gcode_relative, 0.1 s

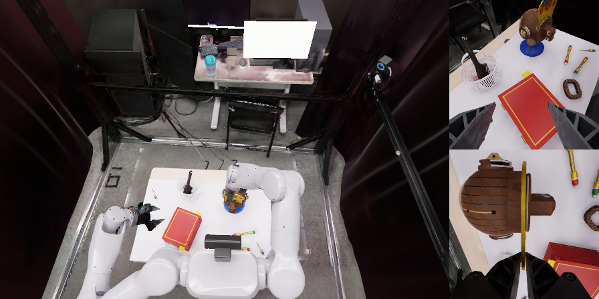R 413 -6 276, 3 19 -98, -99 15 0, 3. L 270 319 333, 37 -55 -75, -82 -57 0, 58. Camera -105 -16 1518, 54 3 -84, 4 -100 -1

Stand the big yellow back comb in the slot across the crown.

T1 G91 G1 X-0.2 Y0.0 Z-0.7 A0.0 B0.0 C0.0 S0.0
T2 G91 G1 X0.0 Y0.0 Z0.0 A0.0 B0.0 C0.0 S57.9
